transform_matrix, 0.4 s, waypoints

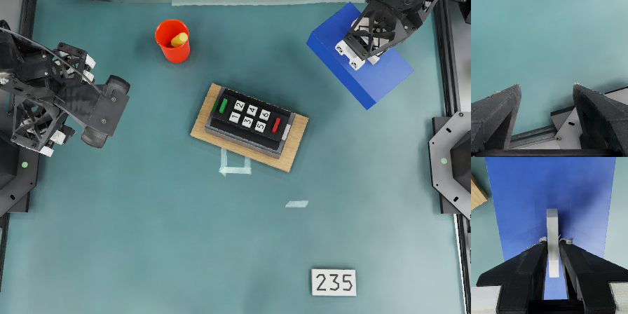R 159 -211 167, 4 6 -100, 65 -76 -2, 8. L 48 247 153, 0 -1 -100, -94 35 0, 39. Camera -149 -7 769, 21 1 -98, 0 -100 -1
right matrix: 0.760 0.648 0.043 0.159 0.645 -0.761 0.059 -0.211 0.071 -0.018 -0.997 0.167; gripper: 0.008
left matrix: -0.352 -0.936 0.001 0.048 -0.936 0.352 -0.006 0.247 0.006 -0.003 -1.000 0.153; gripper: 0.039

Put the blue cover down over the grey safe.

right matrix: 0.425 0.905 0.019 0.089 0.903 -0.426 0.059 -0.065 0.061 -0.008 -0.998 0.169; gripper: 0.001
left matrix: -0.352 -0.936 0.001 0.048 -0.936 0.352 -0.005 0.247 0.005 -0.002 -1.000 0.153; gripper: 0.040
